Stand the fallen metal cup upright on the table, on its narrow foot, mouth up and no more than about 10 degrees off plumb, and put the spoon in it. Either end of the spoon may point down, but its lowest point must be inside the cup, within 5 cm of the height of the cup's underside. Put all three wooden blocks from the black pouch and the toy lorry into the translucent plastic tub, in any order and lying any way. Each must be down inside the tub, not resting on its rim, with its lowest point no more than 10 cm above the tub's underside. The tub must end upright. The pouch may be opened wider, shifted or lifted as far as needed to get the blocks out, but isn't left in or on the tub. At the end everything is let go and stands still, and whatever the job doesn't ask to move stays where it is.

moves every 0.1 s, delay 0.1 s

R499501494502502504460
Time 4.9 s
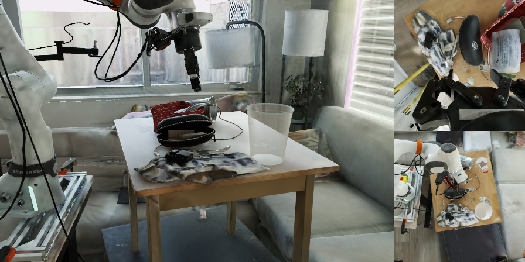C517 R502546489519594473506526596088e373463486

R498501489503504507460
R496502480506507514464
R496501475509509519473
R498502468511510523483
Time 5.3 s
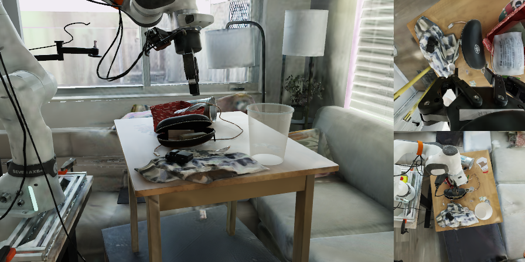C517 R499548485509596475510524597057e376463486

R500503464512510524492
R501505463513511525500
R502506465513511525500
R502506467514511525500
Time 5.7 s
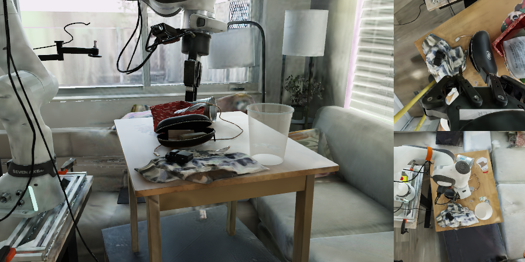C517 R496550473484598486518517597049e388463483

R503507468514511525500
R503507468514511525500
R503508467514511525500
R503509467514511525500
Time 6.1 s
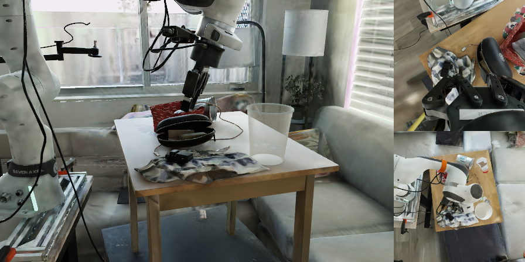C517 R494553463460592500526511596049e405466479

R504510467514511524500
R505511467513510523500
R506510469512509521500
R507508474511508517500
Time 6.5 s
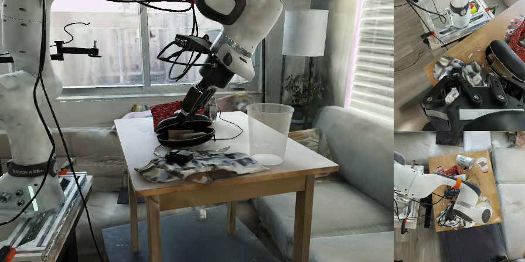C517 R492557454443581514534508594049e420471474

R507506478510507515500
R507503482509507513500
R506500485508506511500
R506499487507505509500
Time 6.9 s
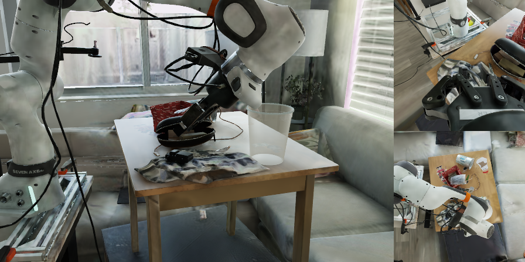C517 R491562447432569525541507591049e433480468

R506498490506504507500
R506498491506503506500
R506497491505503506500
R505498491505503506500
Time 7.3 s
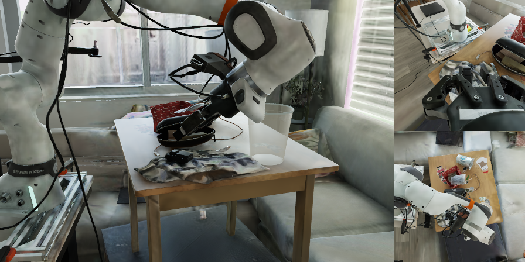C517 R491563444428563529543507590049e438486464

R505499491505504505500
R505498493505503503500
R505496495504502502500
R505495497503502501500
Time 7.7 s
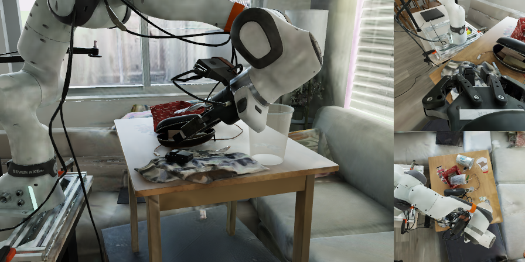C517 R491564442426559532544507589049e441489463

R504494498503501501500
R504494499
R503494499
R503496498
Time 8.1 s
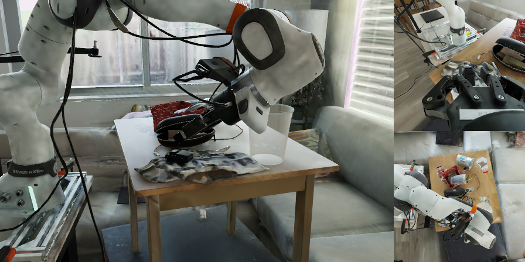C517 R492563442426558533545506589049e442490462

R502498498
R501499499
hold
hold
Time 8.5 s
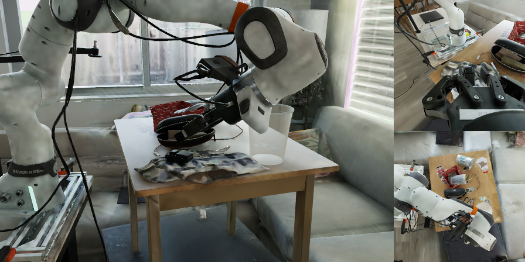C517 R492562442426558534545505589049e443491461

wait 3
R499510500500500499500
R499518500501500499500
R499519500
R499523500
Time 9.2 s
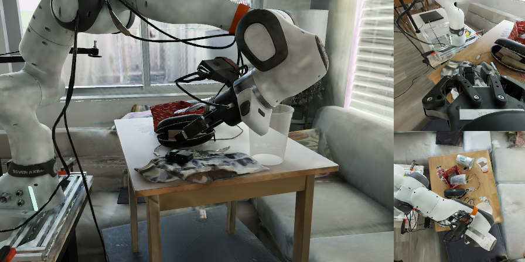C517 R492564442426557535545504589049e444492461

R499524500
R499523500501501498500
R498519500
R498517500
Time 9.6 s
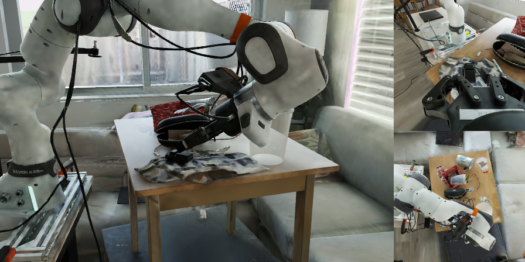C517 R492570442425556535545504589049e445494461

R498515499
R499515500
R499515500
R499515500
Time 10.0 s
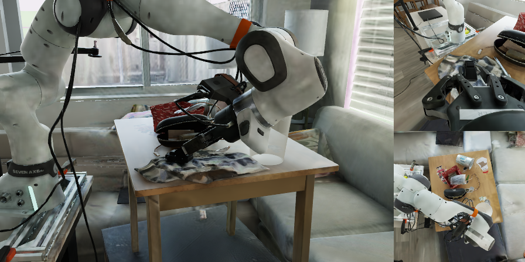C517 R492572442426556536545503589049e445494460

R499512500
R498509500
R498507500
R499506500
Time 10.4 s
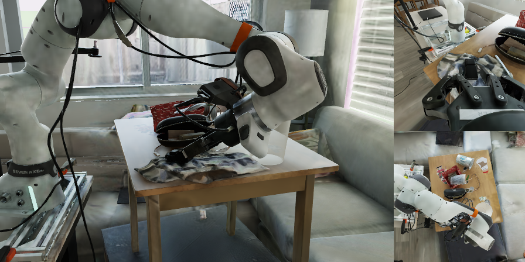C517 R492574442426556536545503589049e445495460

R499506500
R499506500
R498505501
R497502501
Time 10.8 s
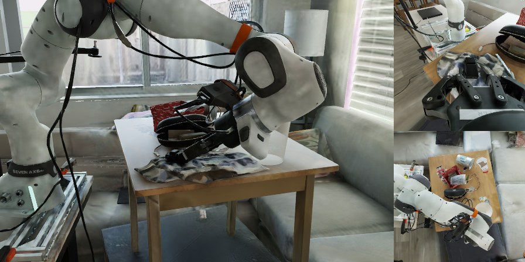C517 R493576441426557536546503589049e445495460

R498499502
R498497502
R499497502
R499498501
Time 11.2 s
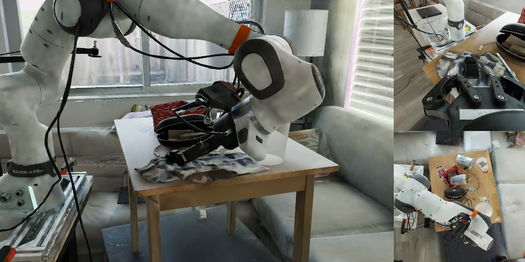C517 R492576441427558536546503589049e445494460

hold
hold
hold
hold
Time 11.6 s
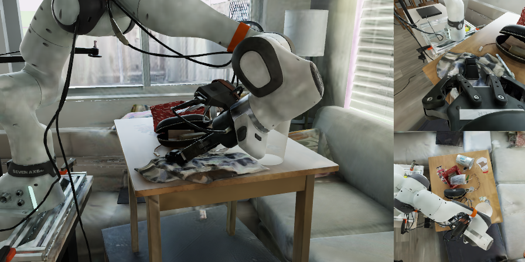C517 R492575442427558536546503589049e444493460

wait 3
R501500499499500500460
R501500499499500500460
R501500500499500500460
R501500500499500500465
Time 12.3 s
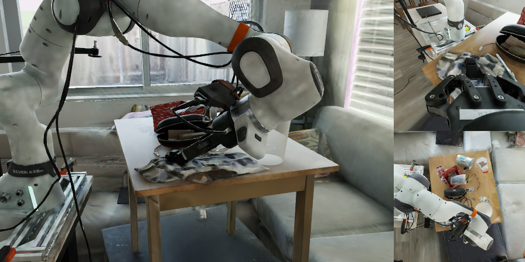C517 R492576442427558536546502589033e444493460

R500500499499500500468
R500500499499500500468
R500500499500500500468
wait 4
R501488500
R501476500
R505465501498498494490
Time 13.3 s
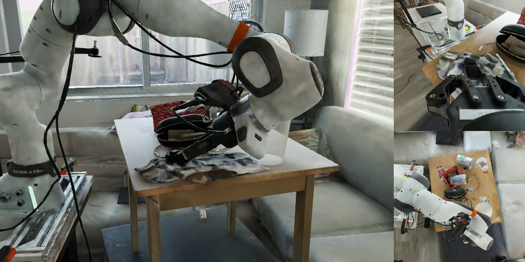C517 R492575442427559536546502589033e443492461

R507457502496496489490
R510453504494494483490
R512453505492493478490
R514455507492491477490
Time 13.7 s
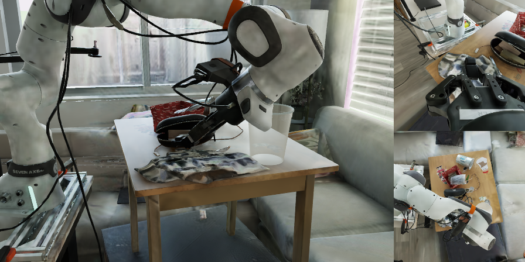C517 R498562442437571531544500590033e437485463

R514457509492490476490
R516459510492490476490
R519462511492490477490
R522464511492490477490
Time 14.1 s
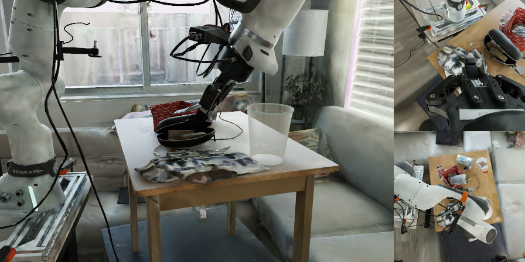C517 R505548444456587520538498593033e426475469

R525467511492489477490
R533468513492489477490
R541468515492489477490
R543476515493490480490
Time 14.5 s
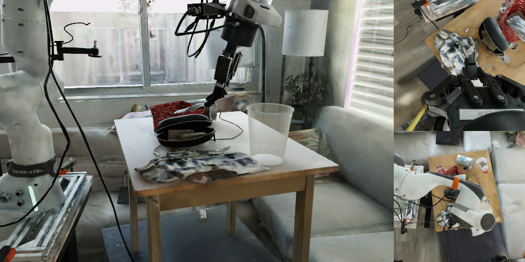C517 R517536448479597510530497595033e418470473

R543484514493491483490
R542491512494492485490
R529497507495493490490
R528501507496494492490
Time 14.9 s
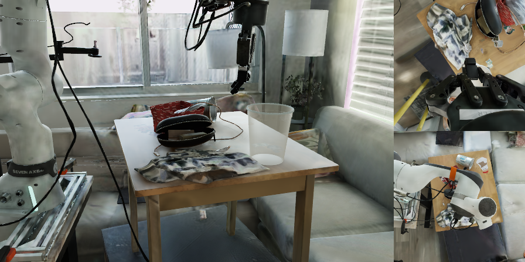C517 R530530453497600504524497597033e415469476

R528505507496495494490
R529506507497495495490
R528508507497496496490
R526507505497497497490
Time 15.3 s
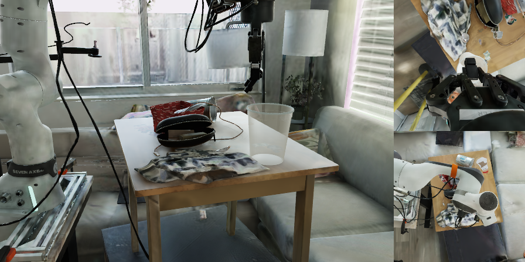C517 R536530456503600502521498598033e416469476

R520505502497497498490
R518504502498498499490
R517504502
R517504502498498499490
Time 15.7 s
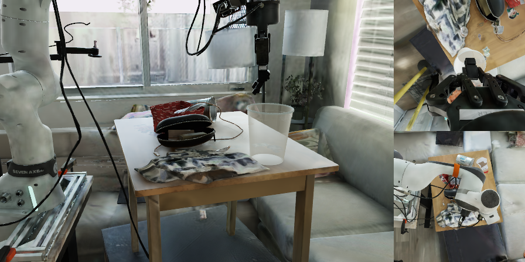C517 R541531457506600501519498598033e418470476

R518505502
R517506502
R517506502498499499490
R516505501
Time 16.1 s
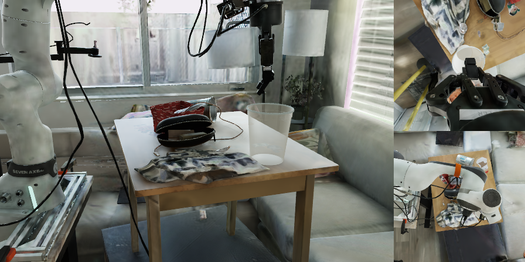C517 R544532458508600501518498598033e419471476

R513504501
R510503500
R508503500
R508503500
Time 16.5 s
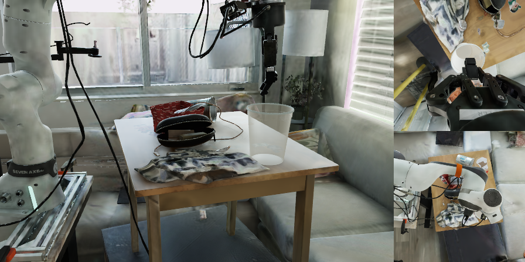C517 R545532458509600500518498598033e420471476

R506503500
R504502499
R502501498
R499500498
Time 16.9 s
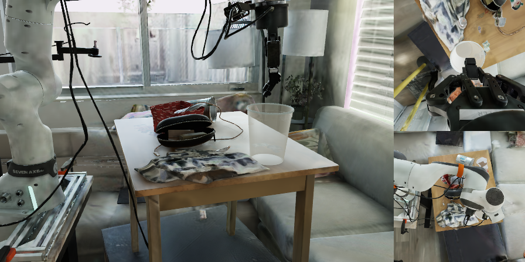C517 R548533458509600499518499598033e422472476

R498499499
R496499500
R496499500
R496500501
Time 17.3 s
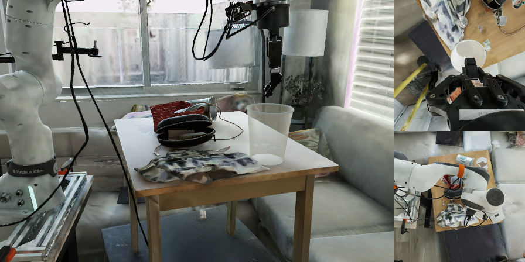C517 R548533458509600499518500598033e423472476

R497500501
R498499501
R498499500
hold
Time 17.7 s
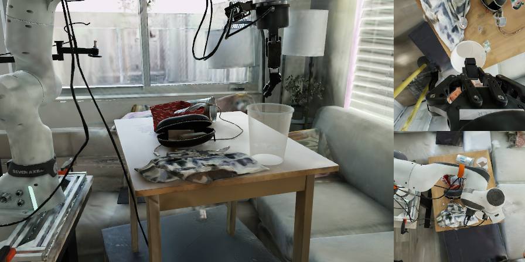C517 R547533458508600499518500598033e423472476

hold
R499512500
R499524501
R499539501
R501547501
R502547500
R502542500
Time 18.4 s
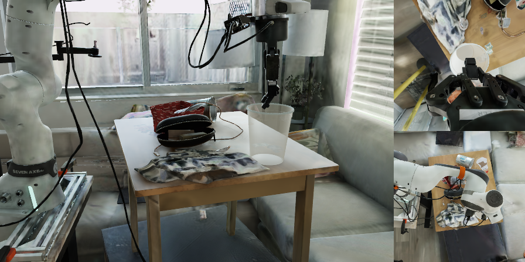C517 R547542458507600499518500598033e423472476

R502535500
R502528500
R502522499
R502518499
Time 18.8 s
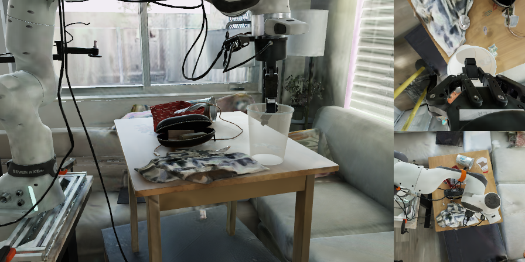C517 R547552459506600499518500598033e424473476

R502516499
R502516499
R503516499
R503516499
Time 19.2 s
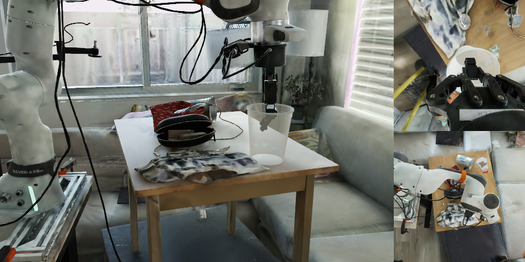C517 R547555459506600499518500598033e424473476

R503515499
R503512499
R503509499
R503507499
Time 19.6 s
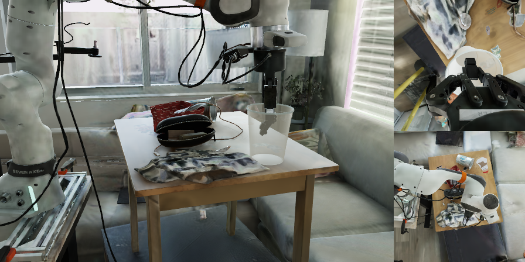C517 R547558459506600499518500598033e424473476

R503506499
R502505499
R501504499
R500502499500500500514
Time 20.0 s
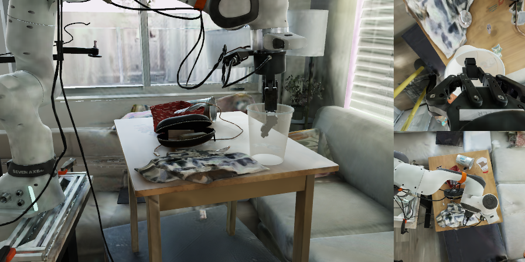C517 R547559458508600499518499598033e424473476

R500500499500500500508
R500499499500500500508
hold
hold
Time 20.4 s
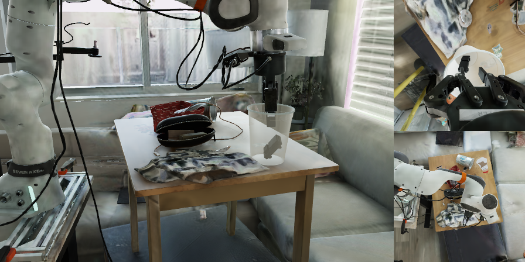C517 R547559458508600499518499598041e424473476

hold
hold
hold
hold
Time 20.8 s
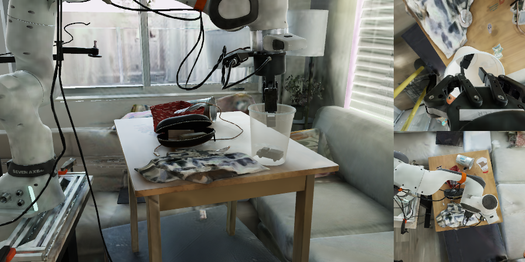C517 R547559458508600499518500598041e424473476

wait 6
R499486501
R498473501
R492458511500500502540
R485447521501500504540
R480458534501501506540
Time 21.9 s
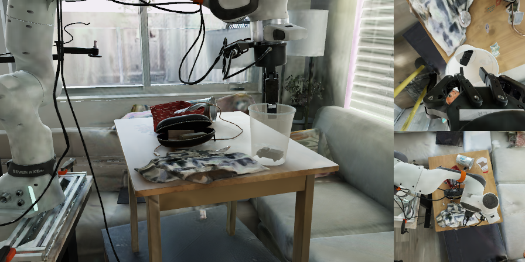C517 R547550460508600499517499598053e422472477

R478472541501502507536
R477487546501503508527
R482496537501502507518
R482500536501502507509
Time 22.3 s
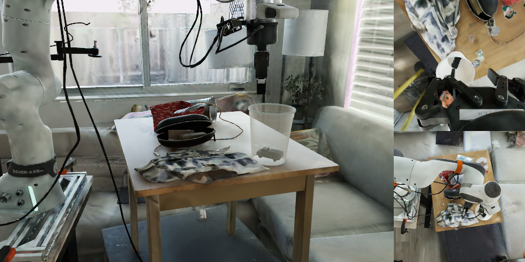C517 R541542472503600501519499598088e419470479

R480500537501503507500
R477500542501503507500
R480499536501502506500
R478500538502502506500
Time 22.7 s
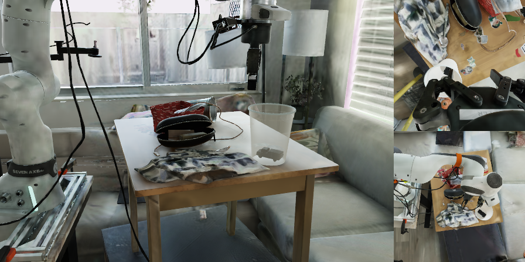C517 R537542483497600501520499598088e419470481

R475503539502503507500
R473505544502503508500
R476505538503503507500
R475506540503503507500
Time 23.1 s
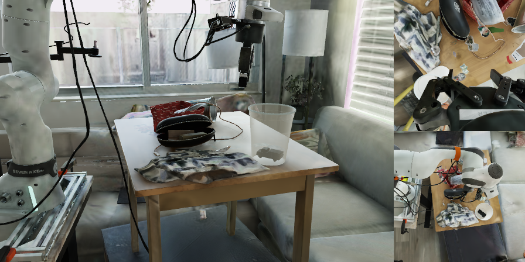C517 R532543493492600501521501598088e418470483

R474507542504503507500
R471509546504503508500
R475507539503503507500
R474508540503503507500
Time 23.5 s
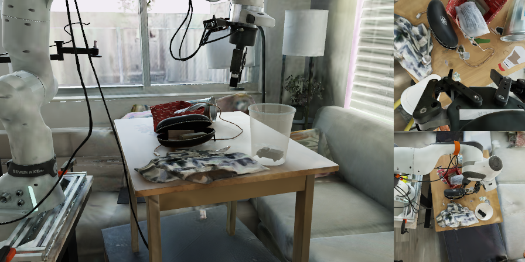C517 R527545504486599503523501597088e418469485

R473510541504503507500
R471512545504504508500
R475510538503503507500
R475511539503503507500
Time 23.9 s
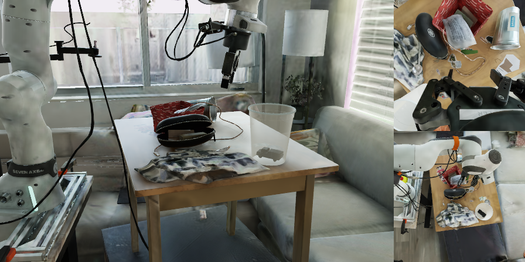C517 R522547513482598504524500597088e418469486

R475513541503503508500
R473515545504504508500
R477514538503503507500
R478516538503503507500
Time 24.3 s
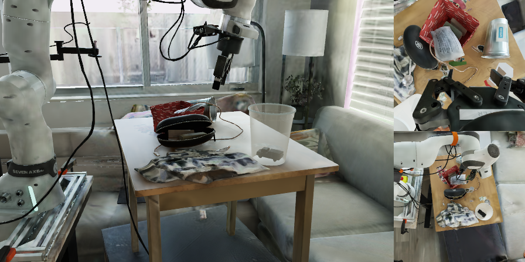C517 R516551525476597506526500597088e418470488

R478517540503503508500
R477519545504503508500
R481517538503503507500
R481518538503503507500
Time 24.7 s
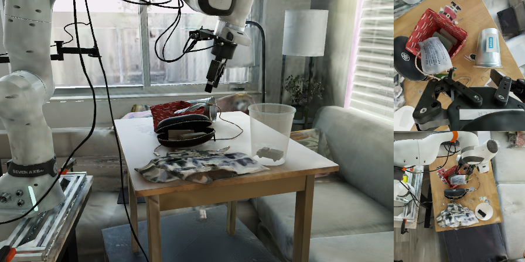C517 R511554534472596507526500596088e418470490

R483517536503504507500
R484516536503504506500
R485515533503503506500
R487513529503503505500
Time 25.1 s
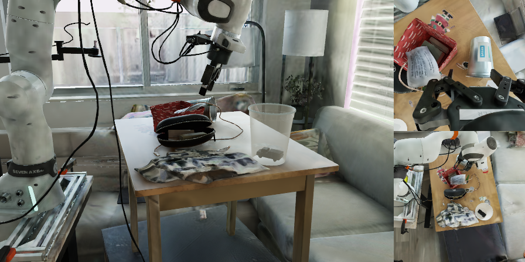C517 R506559544467594508527501596088e420471492

R491510522503503504500
R493509519502503503500
R494508518502503503500
R494508519502503503500
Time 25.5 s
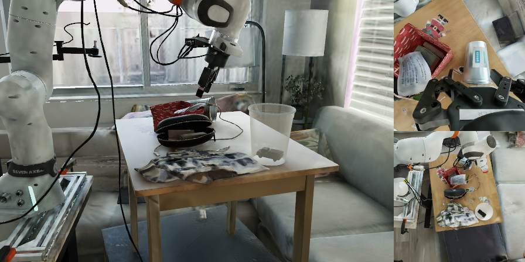C517 R504560547465593509528501596088e422472493

R494508519503503503500
R494508519503503503500
R494508519503503503500
R494508518502503502500
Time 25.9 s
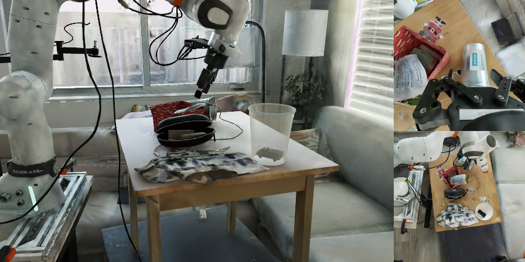C517 R503562550463592510528501596088e422472493

R495507516502503502500
R496505513502502502500
R497504511502502502500
R497504510502502502500
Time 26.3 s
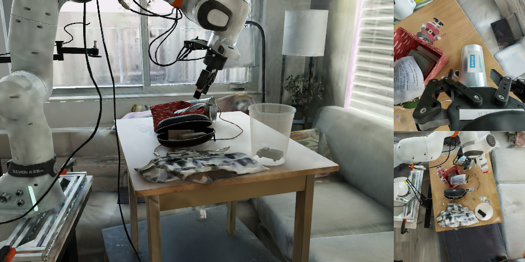C517 R502562551463592510529501596088e423473494

R497504510502502502500
R497504510502502502500
R498504508
R500503505
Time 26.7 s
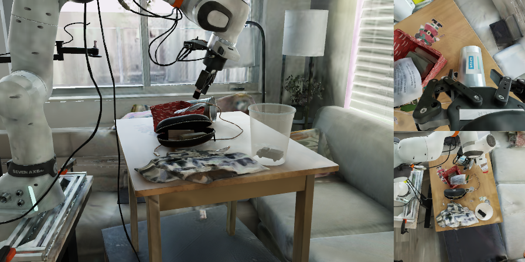C517 R501563553461592511529501596088e423473494

R501501502
hold
hold
hold
